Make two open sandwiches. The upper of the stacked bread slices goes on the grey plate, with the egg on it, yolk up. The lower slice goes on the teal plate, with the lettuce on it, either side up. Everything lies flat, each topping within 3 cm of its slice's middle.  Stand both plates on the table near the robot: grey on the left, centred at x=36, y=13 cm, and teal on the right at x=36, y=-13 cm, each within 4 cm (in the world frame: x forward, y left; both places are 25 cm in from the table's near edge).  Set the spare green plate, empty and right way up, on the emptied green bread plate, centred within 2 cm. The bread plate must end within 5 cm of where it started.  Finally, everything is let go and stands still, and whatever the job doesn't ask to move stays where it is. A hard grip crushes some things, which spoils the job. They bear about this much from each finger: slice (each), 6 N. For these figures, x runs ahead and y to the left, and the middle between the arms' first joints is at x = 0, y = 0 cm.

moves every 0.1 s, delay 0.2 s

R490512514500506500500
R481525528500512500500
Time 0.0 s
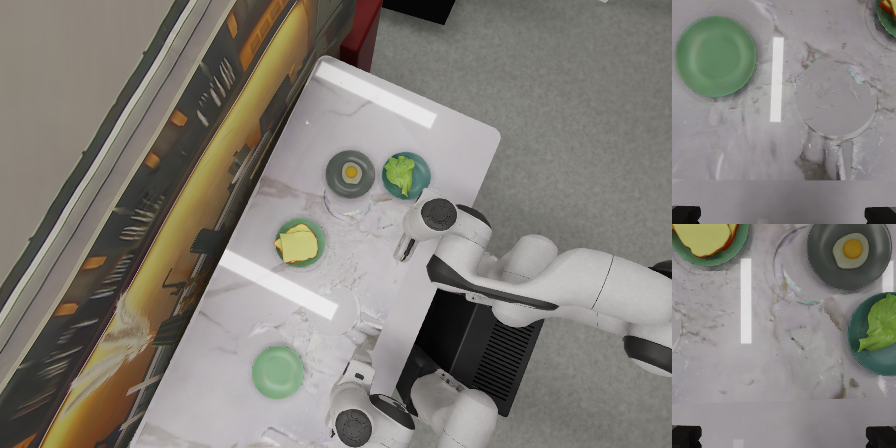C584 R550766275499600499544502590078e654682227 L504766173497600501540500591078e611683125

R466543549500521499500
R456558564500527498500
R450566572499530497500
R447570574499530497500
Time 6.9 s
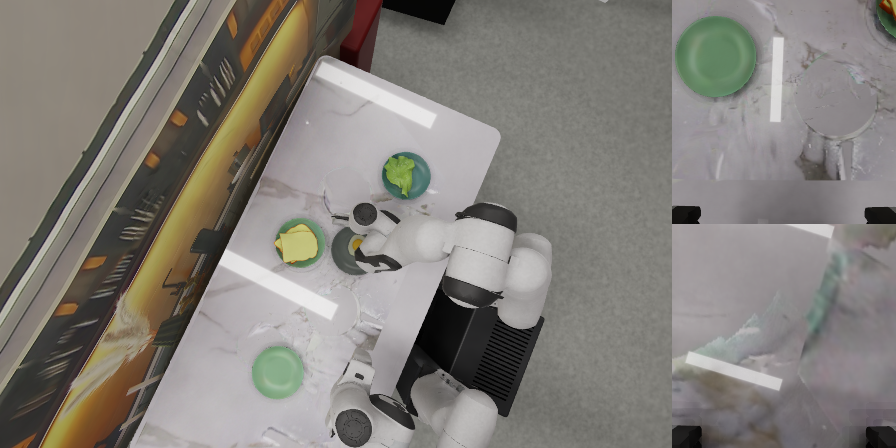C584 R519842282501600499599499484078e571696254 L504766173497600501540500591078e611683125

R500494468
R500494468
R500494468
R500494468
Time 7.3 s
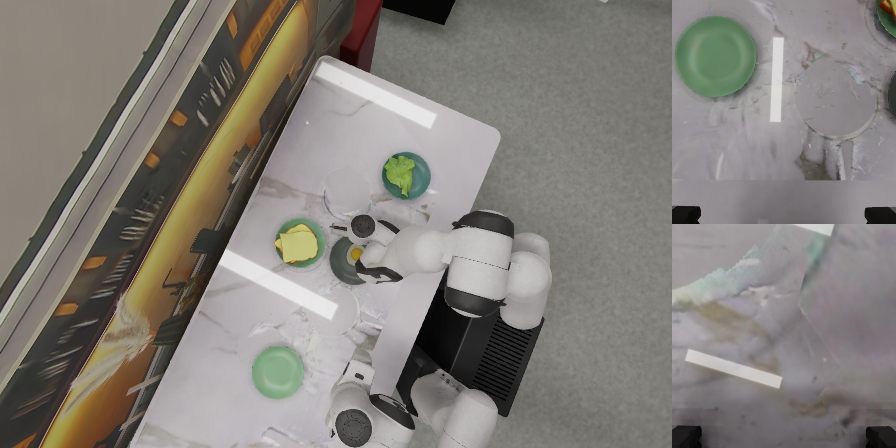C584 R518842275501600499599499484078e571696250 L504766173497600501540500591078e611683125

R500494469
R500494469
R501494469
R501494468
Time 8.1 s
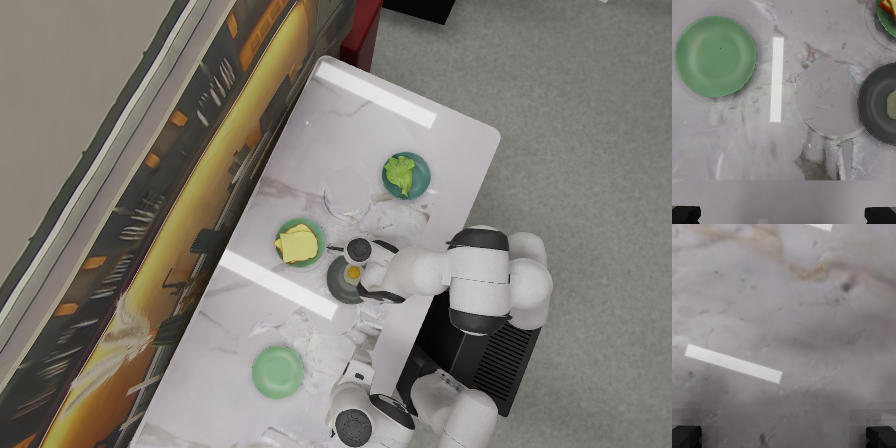C584 R515842258501600499599498484078e571696243 L504766173497600501540500591078e611683125

R504494494
R505495497
R505495497
R505495497
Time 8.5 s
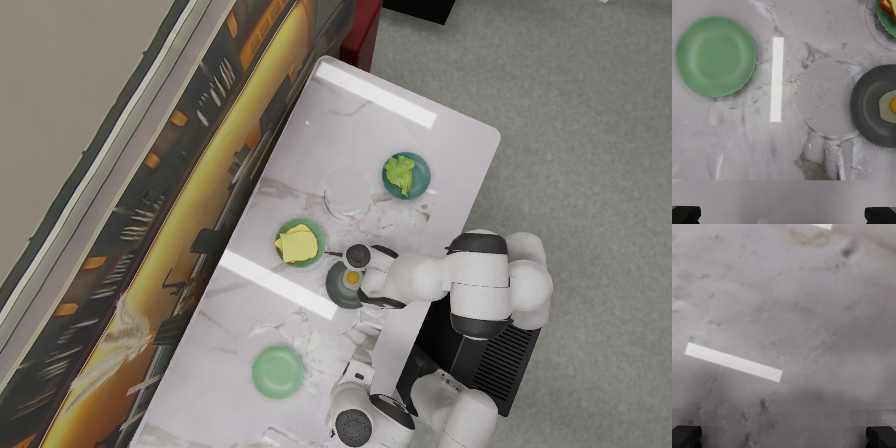C584 R515842256501600499599499484078e571695241 L504766173497600501540500591078e611683125

R504495497
R503495497
R502497498
hold
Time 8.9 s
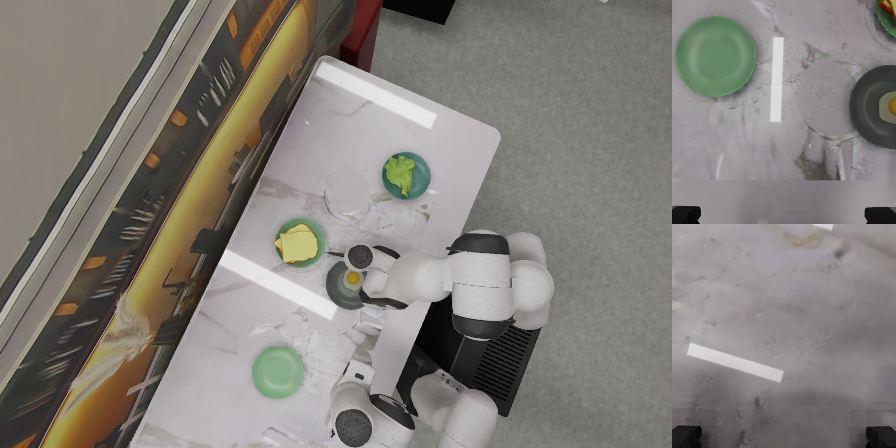C584 R516841255500600500599500484078e571695241 L504766173497600501540500591078e611683125

hold
hold
hold
hold
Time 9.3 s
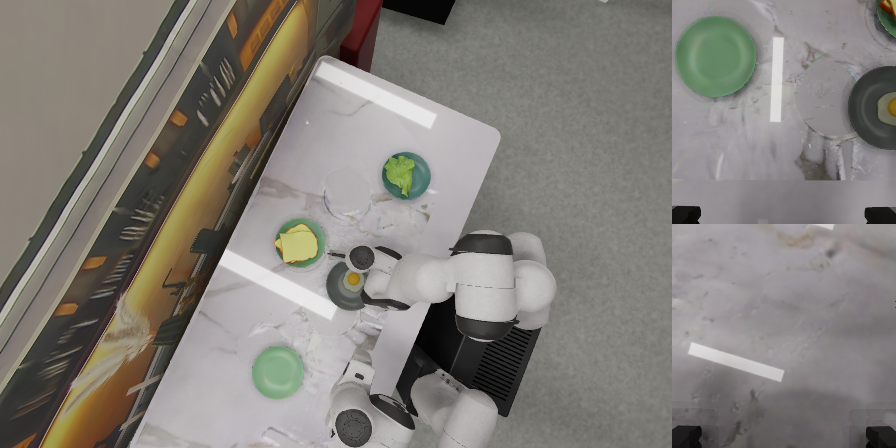C584 R516840255500600500599500484078e572694240 L504766173497600501540500591078e611683125

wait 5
R496501487
R494502473
R493502465
R492502464
R492502467
R492502472
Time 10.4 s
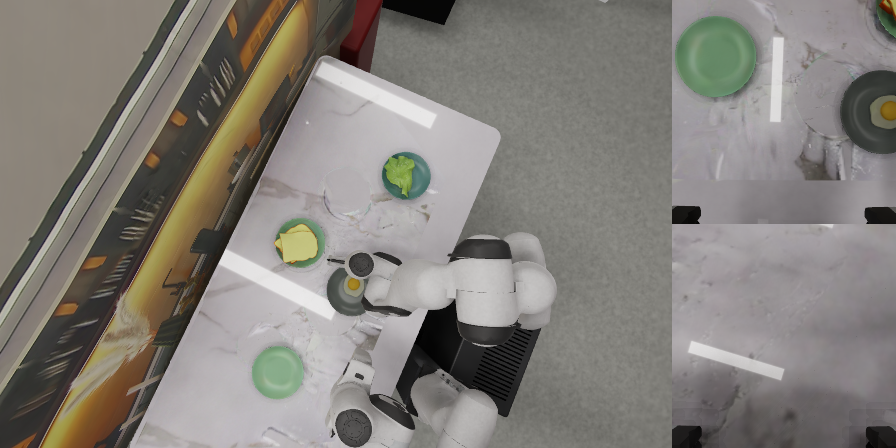C584 R515840247500600499599500484078e573694237 L504766173497600501540500591078e611683125

R492503474
R492503474
R492504474
R492504473
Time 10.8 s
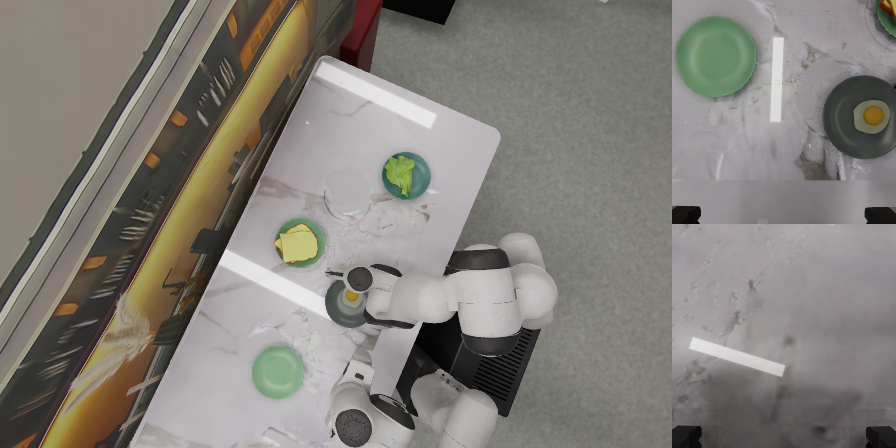C584 R514840238499600500599501484078e573694232 L504766173497600501540500591078e611683125

R493504473
R493504472
R493504472
R493504472
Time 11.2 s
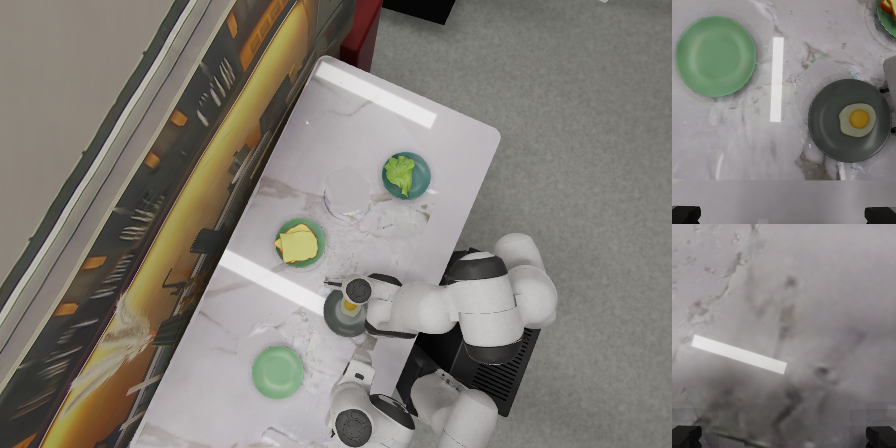C584 R512840230498600500599502484078e573695228 L504766173497600501540500591078e611683125

R493504472
R493504472
R493504475500501497500
R494504478500500497500
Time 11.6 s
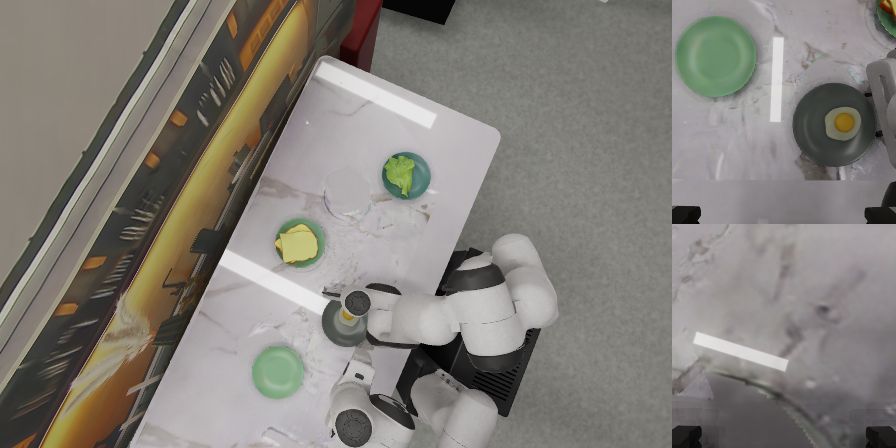C584 R511840220497600500599502484078e573695224 L504766173497600501540500591078e611683125

R496502491500500497500
R498499502500500497500
R500485514501500497500
R501470521500498497500
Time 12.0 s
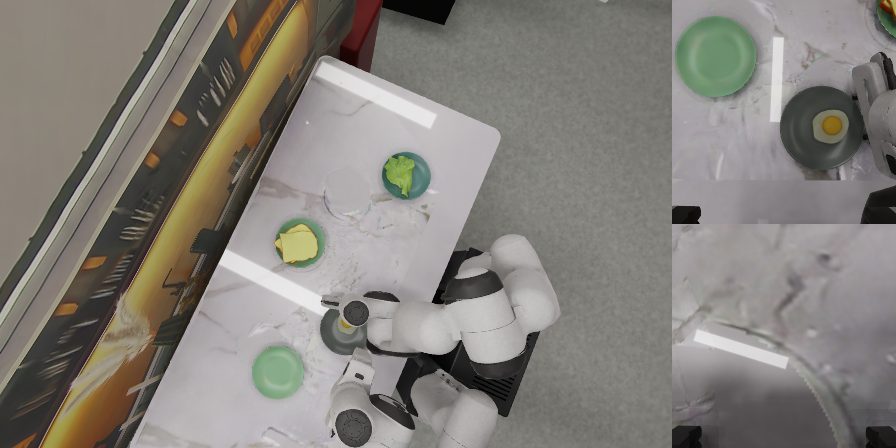C584 R510840217497600500599503484078e574695222 L504766173497600501540500591078e611683125

R500451523500490497462
R499436522500481497462
R496450524500464497477
R493470526500451497500
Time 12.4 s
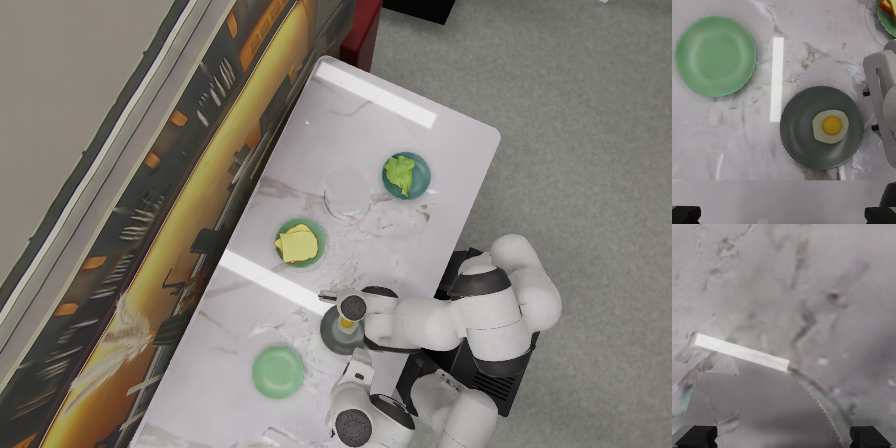C584 R507832223498600501599502488041e577692225 L504766173497600501540500591078e611683125

R491488529500444497511
R489499531501443497500
R485500530501443497500
R481499528501443497500
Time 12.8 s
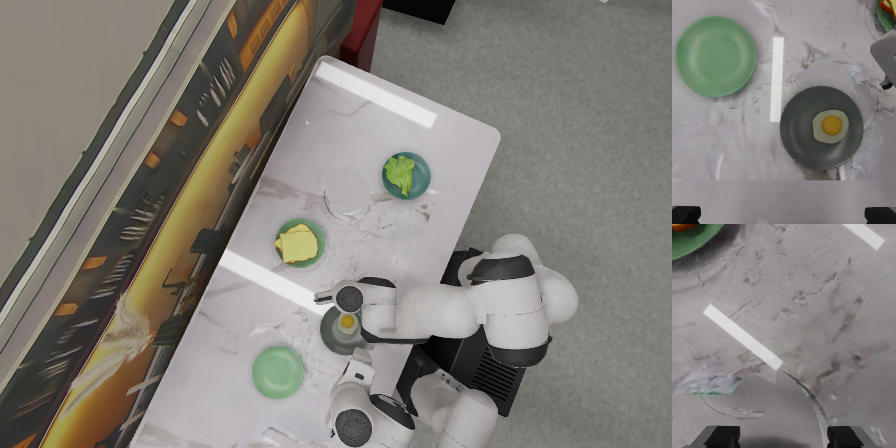C584 R504824230497600500594503534040e582688231 L504766173497600501540500591078e611683125

R479498528501444497500 L500500501
R478498528501444497500 L499501501
R478499528502444497500 L497504505502499500500
R478499529502444497500 L495508509504498499500
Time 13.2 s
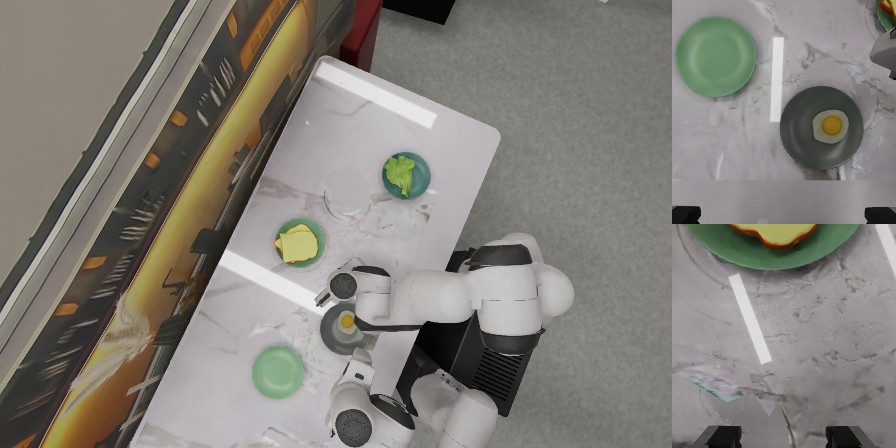C584 R499823238497600499564502577040e580689236 L504766173497600501540500591078e611683125

R478499529501444497500 L488519522508495498500
R478499530501444497500 L482530533513493497500
R476499532501444498500 L474544548518489495500
R475499534501444498500 L468555557521487493500
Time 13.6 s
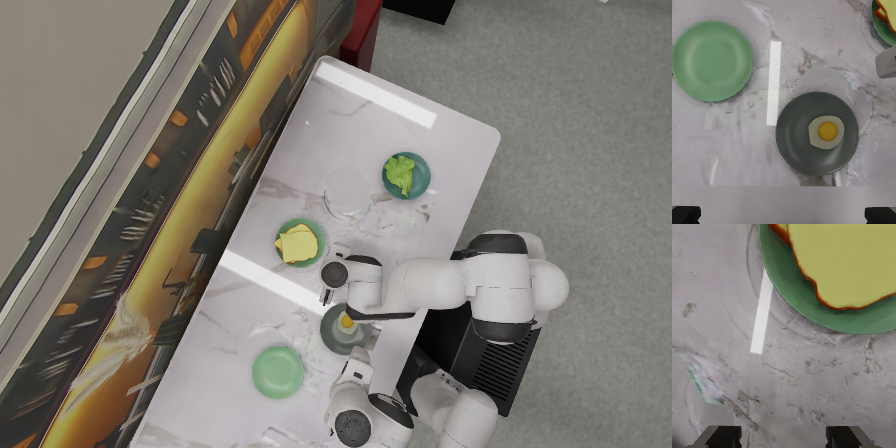C584 R493821247497600499509501600040e577690243 L501769179496599510537492593078e604681127

R473499536500444498500 L461564566524485492500
R472498538499444498500 L456570571526484491500
R470498540498444499500 L453569570525485492500
R477499530499460499500 L459554552516489494500
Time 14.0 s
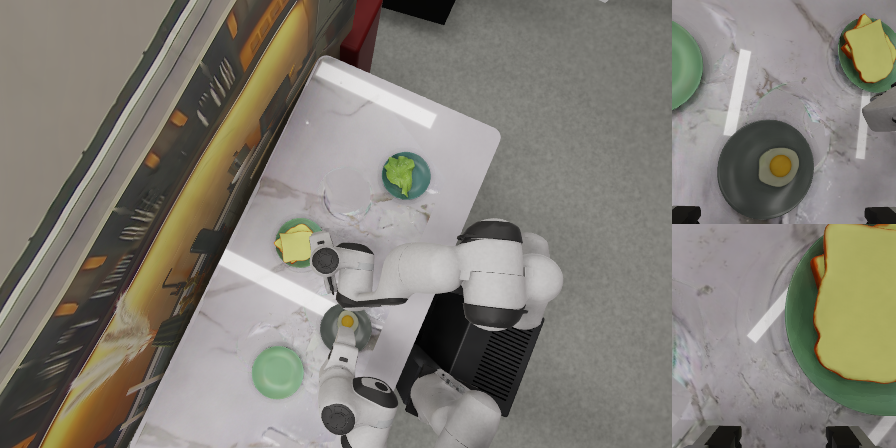C584 R487820254497600498463500593040e575692248 L495781194499594533524468592078e588677133

R476500532498460499500 L457553550515490496500
R484501521499471498500 L465538537511493498500
R479500527498464499500 L461542546515491498500
R475498535498458500500 L457550554519489498500
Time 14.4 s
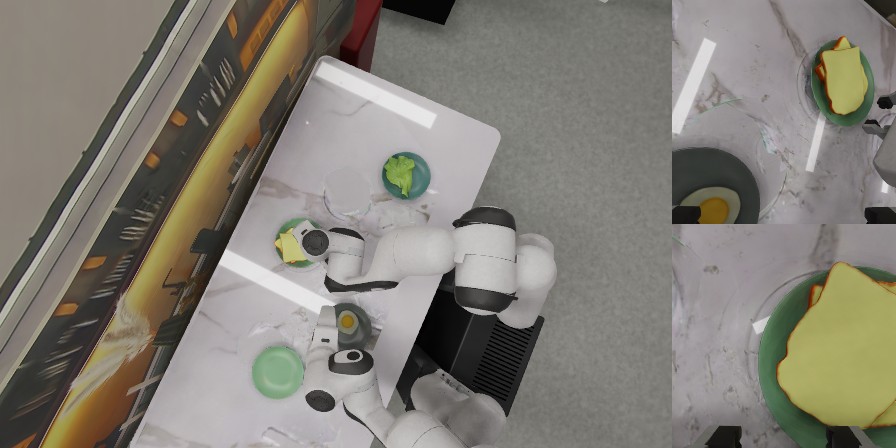C584 R480819263496600495431501573040e573695255 L487796209500587550510450586078e567677147

R469496543496451500500 L454556561521488497500
R466496550496448501500 L454562565522489497500
R465497550495449501500 L458555556517491497500
R466499548495451501500 L463546545514493498500
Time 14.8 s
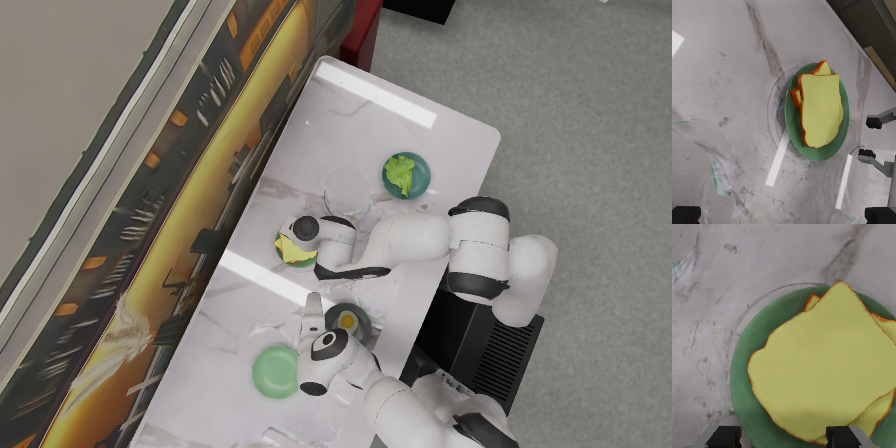C584 R473817273497600491406500533040e571700263 L477809225495573568497432573078e551685162

R471500538496459500500 L472529528509496499500
R476501530497467500500 L480515516506498501500
R485502519498480499500 L487505507503499502500
R493503511499489499500 L492500503
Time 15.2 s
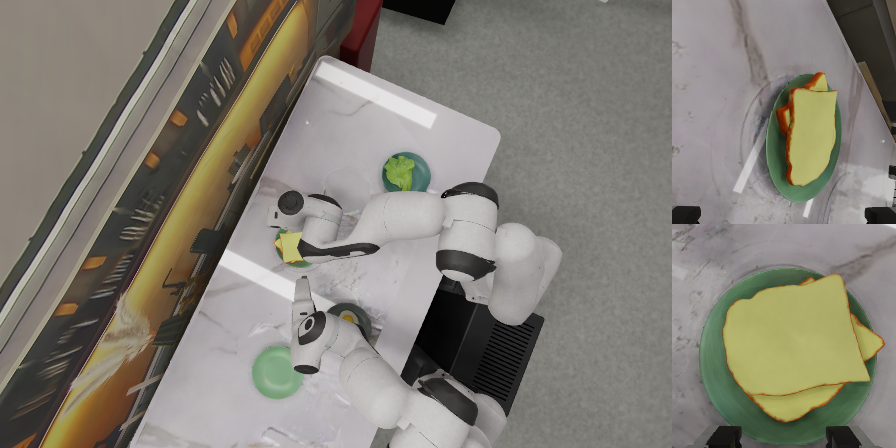C584 R465816283499599486400499497040e568706270 L471818233493568573492427568078e542692170

R498502507500494498500 L495499502
R501501507500495498500 L495500502
R501500508500496498500 L496500503
R501500509501496498500 L496500503
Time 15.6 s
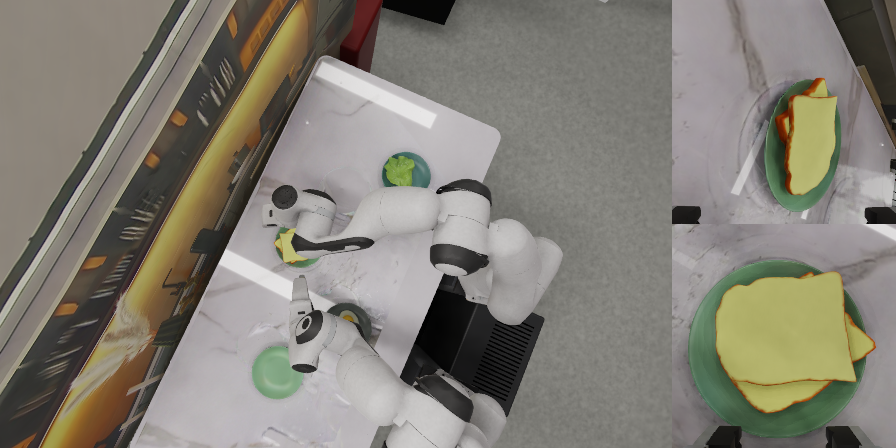C584 R464817283499599485400498493040e567708271 L471818233493568573492427568078e541693170

R502500509501496498500 L496500503
R502500509501496498500 L496500503
R501500507500497498500 L496500502
R500500505 L497501502
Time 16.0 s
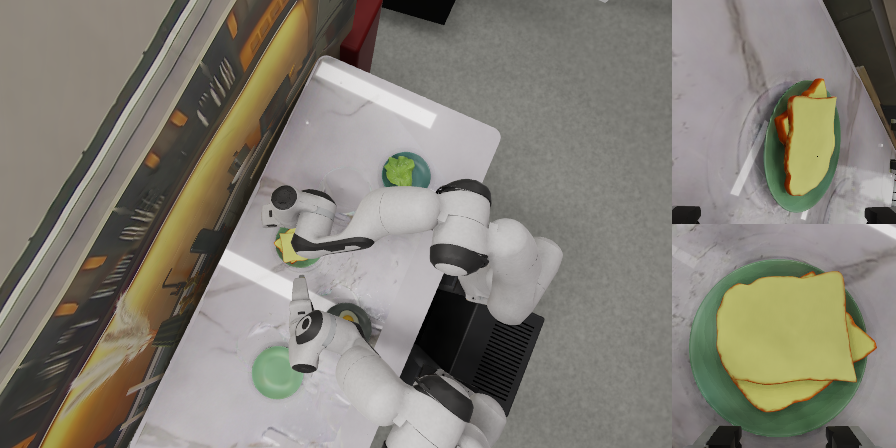C584 R464816284501599486400499491040e567709272 L470817233492567574493426567078e540693170

R500500503 L498501501
L499502501
L499502501
L500502501
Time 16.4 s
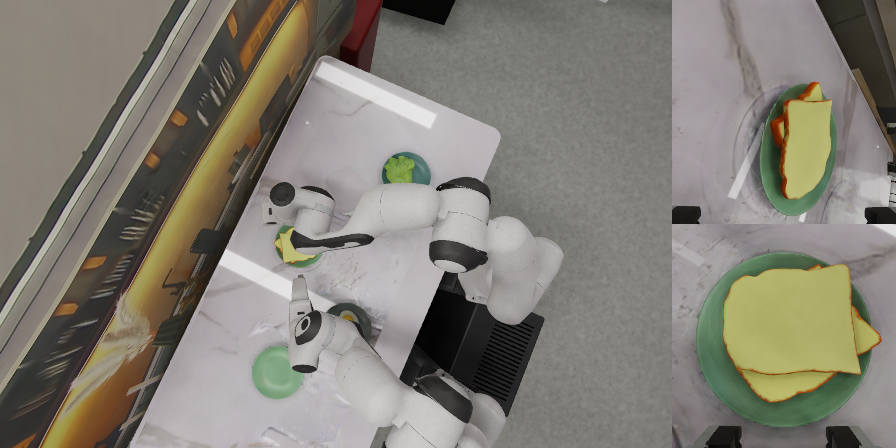C584 R464816286502599486401500490040e567709273 L470817234492567574493425566078e540693170

L500502501
hold
hold
hold
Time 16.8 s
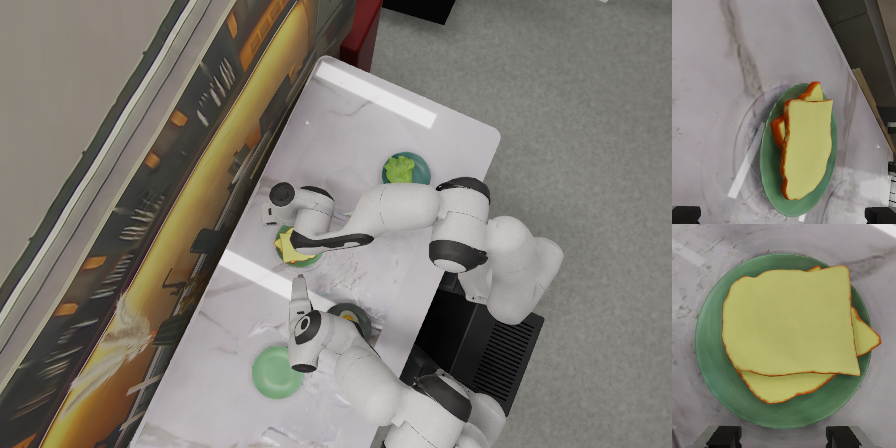C584 R464817285502599486401500489040e566710273 L469818234492567574493425566078e540694170

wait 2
R500513500505501503500
R498527499509501506500
R497545498514501510500
R496558495517502513500
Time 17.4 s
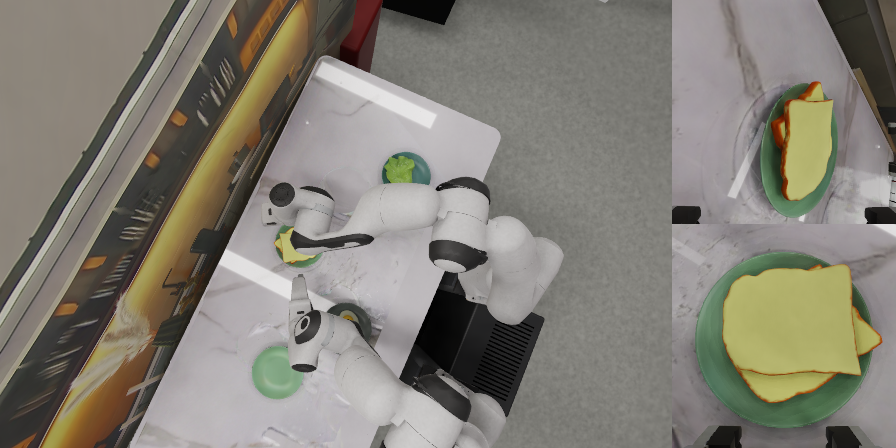C584 R463819286499600490401498488040e565711272 L469818234492567574493425566078e540694170

R498553493513503510500
R500541492507503507500
R500524494502503504500 L499503502
R499512497501503503500 L498506504
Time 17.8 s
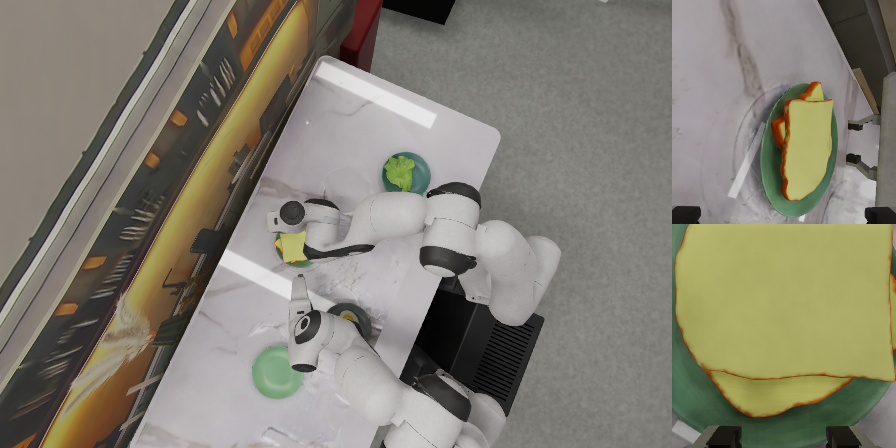C584 R463835284493600501401493487040e562714270 L469818234492567574493425566078e540694171

R499502495501503503500 L495519512498500500500
R498497491501503503500 L492531520
R499497486501503503500 L492535522
R500497484501503503500 L492536522497500500500
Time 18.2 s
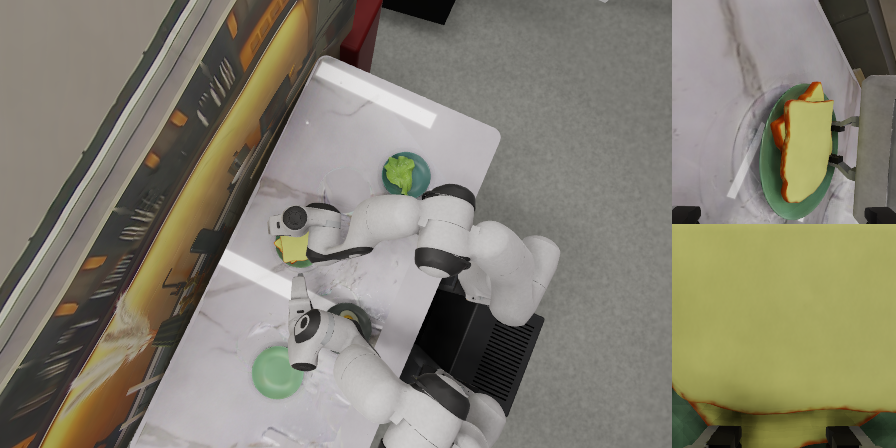C584 R463837283492600501401493487040e560716270 L469820236492566574493425566078e538696172

R501497483501503503500 L493529517497500500500
R503497483501502503500 L493522514
R504496483501502502500 L494511507
R505496483501503502500 L495503502497499502500
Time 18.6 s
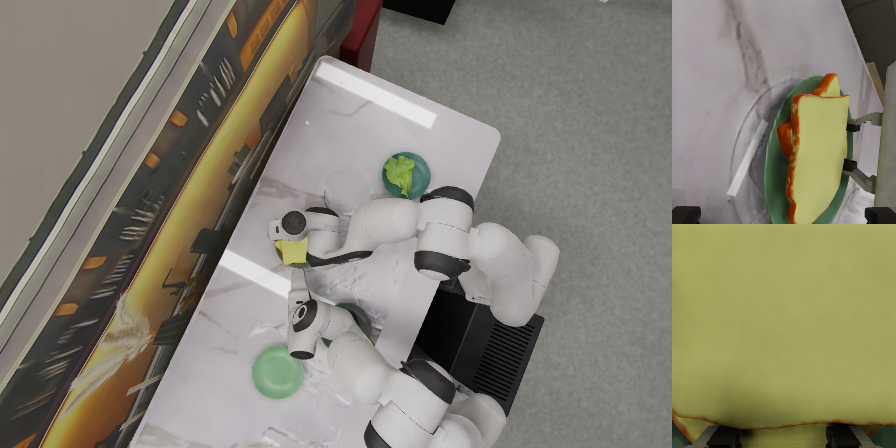C584 R463837278492600500401492487040e559716268 L468828241494567574492426566078e534701177

R506495483501503502500 L497500500497499502500
R506495483502503502500 L498499499
R507495483502503503500
R507496483502503503500
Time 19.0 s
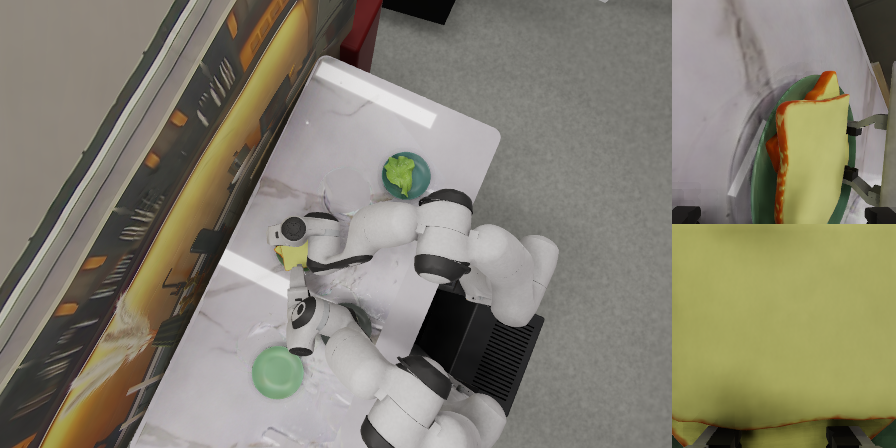C584 R463837273492600500401493487040e559715266 L467830242493567574492426566078e533703178

R506496487501503503500
R506496491501502502500
R505496496501502502500
R505496498501503502500
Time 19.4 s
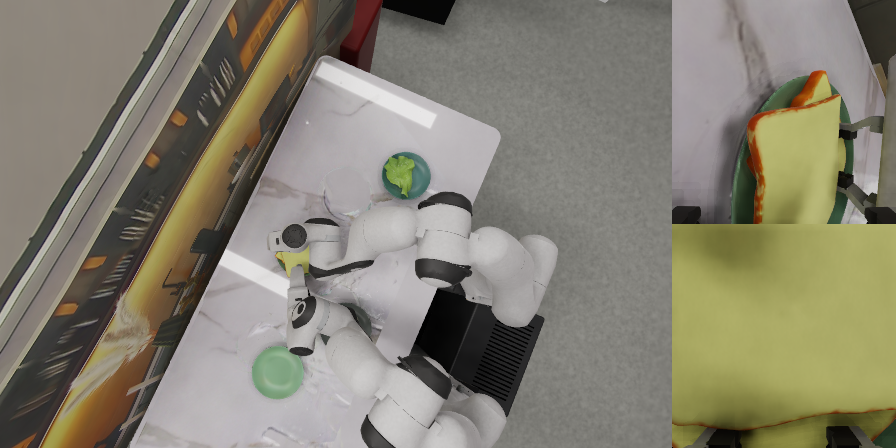C584 R463837270492600500401492487040e559715265 L467830242492568573493427568078e533703178

R505495498501503502500
R505495498501503502500 L499498499
R505495498501503502500 L499498499
R504496499502502502500
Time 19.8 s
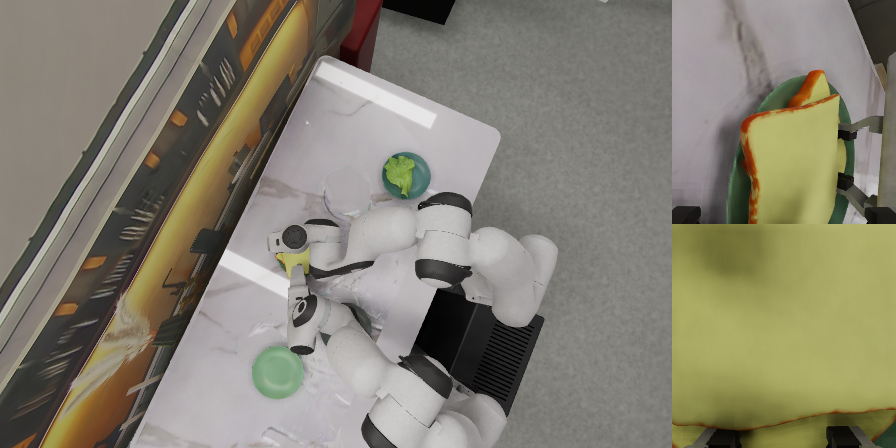C584 R463837269492600500401492488040e559714265 L467830242492569572493427568078e533703178

R503496500
R502498500
hold
hold
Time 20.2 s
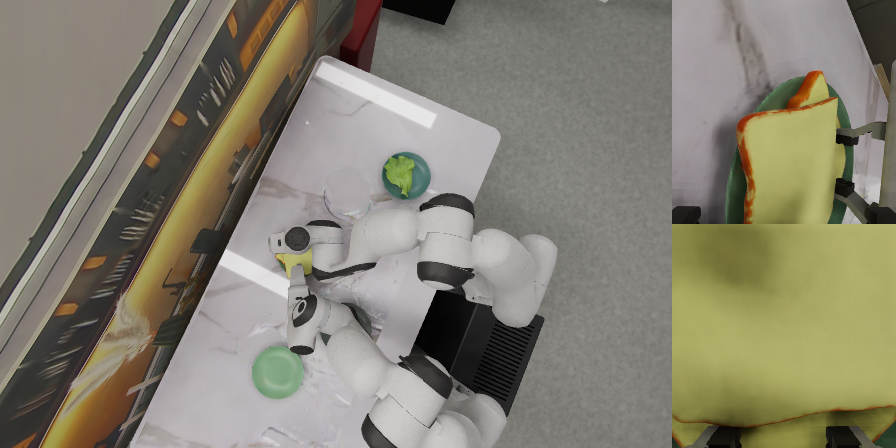C584 R464836269491600502401491489040e560713264 L467829242492569572493427568078e533703178

hold
R498501501
R498501500
R498501500
R498501500
R498501500
R498501500
R498501500
R496501501499496500500 L504499491502498499500
R494501501499492500500 L507498482504496500500
R490501501499486500500 L508497477505495500500
R488502500498481500500 L508496476506496501500
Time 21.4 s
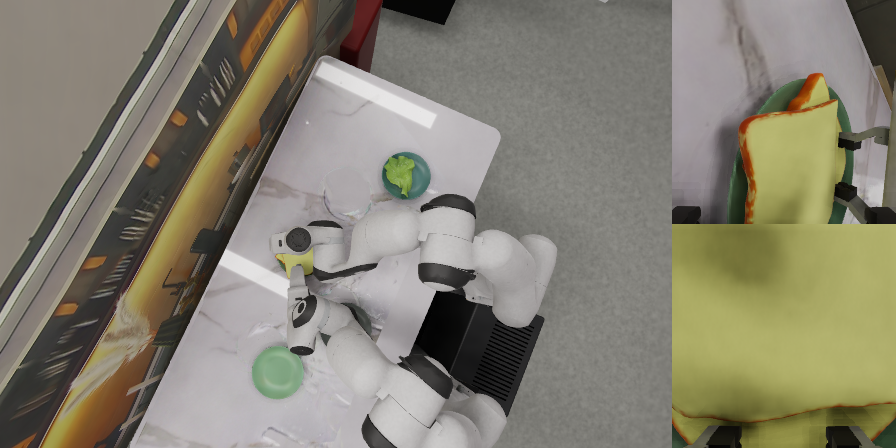C584 R465835269490599503401490488040e560712264 L467830241491568572491427568078e534702178

R492503497498487499500 L507495480505497501500
R497504493498494499500 L507495484505498502500
R499504491498498498500 L505495492503499502500
R499503488 L503496499
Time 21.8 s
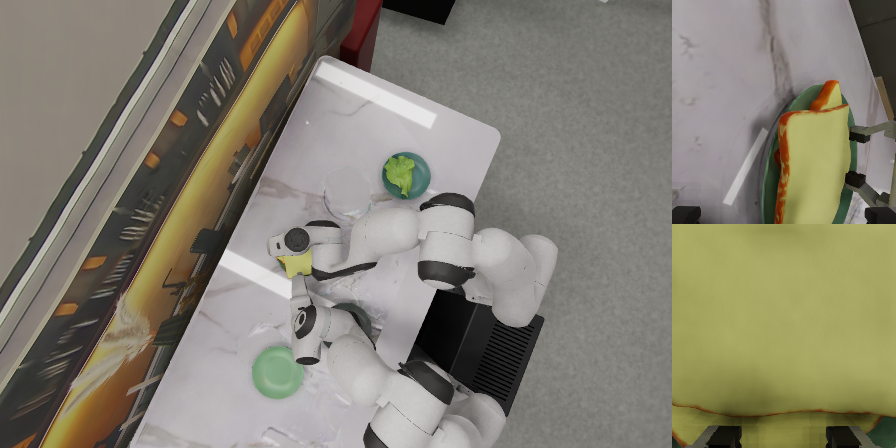C584 R462835268489599502403489477040e560713264 L469829234488566574487425565078e534701175

R499502490 L502497502
R500503491 L501498502
R500503494 L502499502
R501503496 L502500502
